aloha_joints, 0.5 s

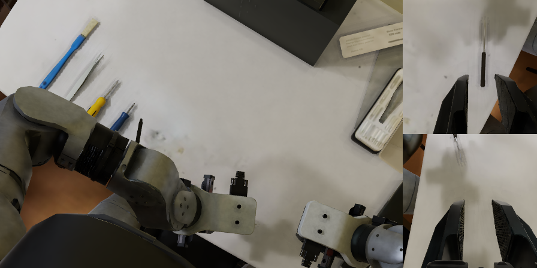R joints -42 -53 78 29 20 -20 43, 194 -136 57, -10 56 -82, 99 16 -1, 24. L joints -46 29 -84 -10 -66 49 30, 145 -18 47, 16 -36 -92, -91 -40 0, 24. Camera 111 -10 845, 16 9 -98, 50 -86 0
[-0.806, 0.510, -1.468, -0.167, -1.157, 0.850, 0.520, 0.29, -0.740, -0.932, 1.362, 0.515, 0.353, -0.352, 0.754, 0.29]

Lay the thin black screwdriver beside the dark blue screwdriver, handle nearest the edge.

[-0.804, 0.497, -1.477, -0.148, -1.141, 0.838, 0.509, 0.27, -0.742, -0.934, 1.359, 0.519, 0.358, -0.353, 0.755, 0.30]
